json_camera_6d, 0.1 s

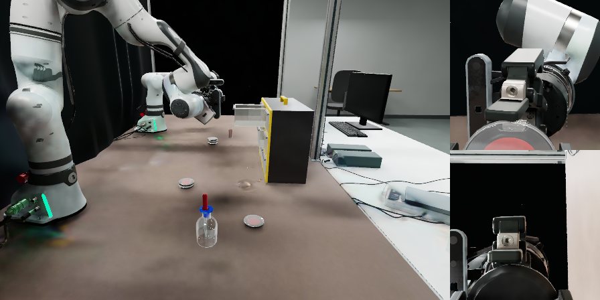R -73 -237 1205, 26 -26 93, 0 96 27, 62. L -75 -244 1212, -6 27 -96, -100 -1 6, 68. Camera 462, 1 -95 -32
{"right": {"position": [-0.073, -0.237, 1.205], "rotation": [0.967, 0.066, -0.248, 0.003, 0.963, 0.269], "gripper": 0.062}, "left": {"position": [-0.075, -0.244, 1.212], "rotation": [-0.004, -0.963, -0.271, -0.998, -0.013, 0.063], "gripper": 0.068}}

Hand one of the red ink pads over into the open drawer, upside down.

{"right": {"position": [-0.074, -0.238, 1.204], "rotation": [0.967, 0.065, -0.247, 0.004, 0.963, 0.269], "gripper": 0.021}, "left": {"position": [-0.075, -0.244, 1.215], "rotation": [-0.005, -0.963, -0.269, -0.998, -0.013, 0.062], "gripper": 0.080}}
